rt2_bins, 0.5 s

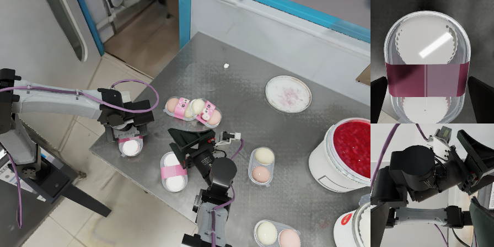R 295 -65 209, 43 90 -2, -2 -1 -100, 87. L 274 127 58, 28 31 -91, 72 -70 -1, 87. Camera 63 -255 823, 41 27 -87, 55 -83 0

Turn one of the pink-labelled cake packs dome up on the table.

0 128 128 129 128 127 128 0 128 128 128 128 128 128 17
